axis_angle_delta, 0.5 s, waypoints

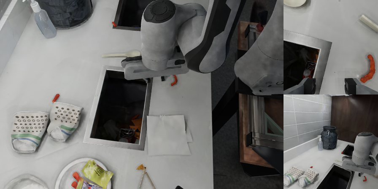R 337 106 39, -2 -1 -100, -96 -29 3, 38. Camera 312 501 667, 8 -46 -88, -98 -18 0

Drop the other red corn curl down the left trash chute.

position: -4.0 -2.0 1.4; rotation: 0.40 -0.80 0.45 1.7; gripper: 4.3
